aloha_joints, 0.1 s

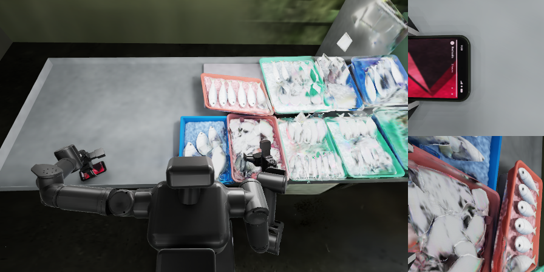R joints 22 -12 -28 -151 0 71 42, 356 -328 169, 77 23 -59, 27 -96 -2, 107. L joints 75 96 35 -78 24 13 -46, 298 615 5, 0 0 -100, -88 -48 0, 74. Camera -181 -36 1248, 51 -2 -86, 0 -100 2
[1.313, 1.675, 0.618, -1.366, 0.425, 0.223, -0.795, 0.70, 0.390, -0.213, -0.480, -2.638, -0.007, 1.244, 0.730, 1.00]

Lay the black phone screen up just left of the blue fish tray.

[1.295, 1.657, 0.626, -1.389, 0.408, 0.249, -0.812, 0.51, 0.390, -0.213, -0.480, -2.638, -0.007, 1.244, 0.730, 1.00]
